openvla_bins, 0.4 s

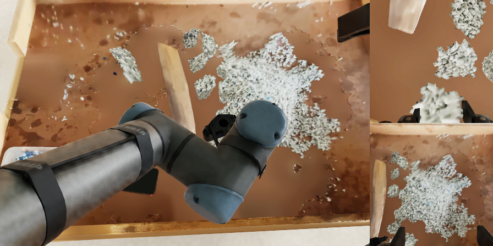R 280 -137 459, -6 -3 100, 100 -6 6, 88. L 104 141 726, -4 46 89, 91 -35 23, 52. Camera 767, 3 -46 -89

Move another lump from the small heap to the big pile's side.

128 128 128 128 128 128 255 127 134 140 128 128 128 34
